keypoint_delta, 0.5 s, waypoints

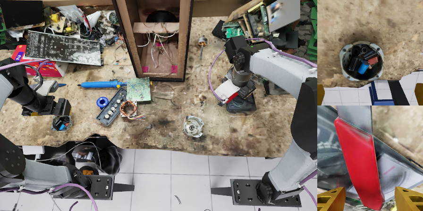R 262 662 362, 21 97 14, -59 1 81, 50. L -430 616 261, 2 100 3, 100 -2 -2, 93. Camera 726, -6 91 41, 100 7 0

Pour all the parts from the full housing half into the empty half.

R500512498503501497497500504 L493518503495502490495498492
